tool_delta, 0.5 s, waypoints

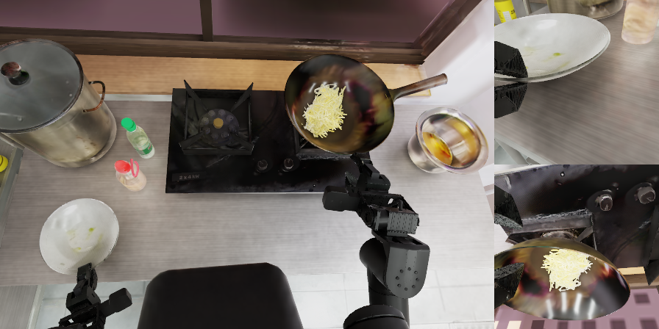R 352 742 272, 4 70 72, 6 -72 70, 44. L -423 1012 3, -30 67 68, 27 74 -61, 6. Camera 1076, 7 94 34, 100 -8 0

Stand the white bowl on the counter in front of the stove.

R500500500500500500501 L543501398499534529494
